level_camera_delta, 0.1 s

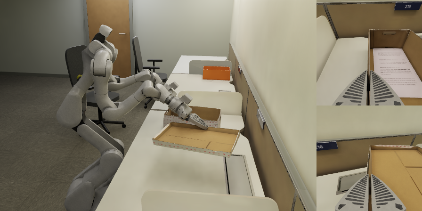R 263 658 1453, 78 50 -37, -43 -1 -90, 3. L 214 772 2085, 75 62 -22, -28 0 -96, 5. Base. Camera 912, 0 34 94, 100 0 0

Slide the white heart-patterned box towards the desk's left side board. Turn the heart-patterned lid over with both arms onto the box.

R518479534499503498497 L501500545500496500495 B500500500
